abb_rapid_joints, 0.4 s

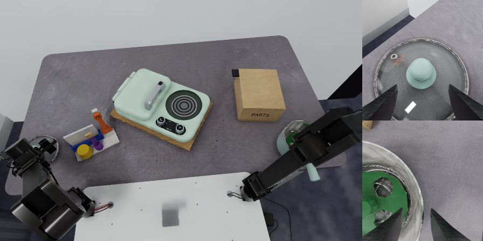R joints -72 104 84 -65 -23 -76, 172 -621 105, 37 5 -93, 10 -100 -1, 31. L joints 45 59 21 -2 2 0, 218 508 74, 55 52 -66, 68 -73 0, 58. Camera -146 -44 865, 50 -3 -87, -9 -100 -1
T_ROB_R: MoveAbsJ [-71.7,104.4,84.0,-65.0,-22.5,-76.4], vmax, fine, tool0;
T_ROB_R: g_MoveTo 30.8;
T_ROB_L: MoveAbsJ [45.1,58.8,21.2,-1.9,1.6,-0.3], vmax, fine, tool0;
T_ROB_L: g_MoveTo 58.0;

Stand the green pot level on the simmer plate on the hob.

T_ROB_R: MoveAbsJ [-71.5,105.8,78.2,-57.0,-22.3,-76.2], vmax, fine, tool0;
T_ROB_R: g_MoveTo 0.0;
T_ROB_L: g_MoveTo 58.8;
